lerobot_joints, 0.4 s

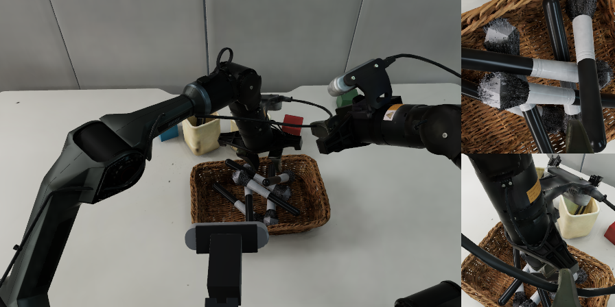R joints 20 52 -49 18 39 -25, 260 -177 342, 67 45 -59, 56 -83 0, 50. L joints -47 129 -117 -11 69 -25, 322 -89 164, 0 -28 -96, -34 -90 27, 40. Camera -240 -1 834, 66 -2 -75, -3 -100 0
{"right_j1.pos": 20.0, "right_j2.pos": 51.9, "right_j3.pos": -49.3, "right_j4.pos": 17.7, "right_j5.pos": 39.3, "right_j6.pos": -25.2, "right_grip.pos": 49, "left_j1.pos": -46.5, "left_j2.pos": 129.3, "left_j3.pos": -116.7, "left_j4.pos": -10.7, "left_j5.pos": 69.3, "left_j6.pos": -25.5, "left_grip.pos": 40}

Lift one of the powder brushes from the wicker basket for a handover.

{"right_j1.pos": 20.0, "right_j2.pos": 51.9, "right_j3.pos": -49.3, "right_j4.pos": 17.7, "right_j5.pos": 39.3, "right_j6.pos": -25.2, "right_grip.pos": 49, "left_j1.pos": -46.8, "left_j2.pos": 130.1, "left_j3.pos": -114.5, "left_j4.pos": -10.8, "left_j5.pos": 66.0, "left_j6.pos": -25.1, "left_grip.pos": 40}
